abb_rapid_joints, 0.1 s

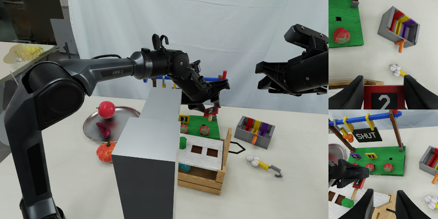R joints -22 64 -65 25 51 -7, 304 -177 340, 68 39 -63, 22 -92 -33, 23. L joints -44 104 -89 -11 41 -37, 370 -54 226, 43 -49 -76, -7 -85 52, 43. Camera -176 -22 566, 81 17 -56, 20 -98 0
T_ROB_R: MoveAbsJ [-21.7,64.4,-64.9,24.9,50.7,-7.1], vmax, fine, tool0;
T_ROB_R: g_MoveTo 22.8;
T_ROB_L: MoveAbsJ [-43.8,103.9,-89.3,-10.6,41.0,-37.2], vmax, fine, tool0;
T_ROB_L: g_MoveTo 42.7;

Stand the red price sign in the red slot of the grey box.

T_ROB_R: MoveAbsJ [-21.1,76.8,-82.4,29.4,58.4,-7.3], vmax, fine, tool0;
T_ROB_R: g_MoveTo 22.0;
T_ROB_L: MoveAbsJ [-40.3,102.7,-89.5,-22.0,33.0,-48.6], vmax, fine, tool0;
T_ROB_L: g_MoveTo 31.8;
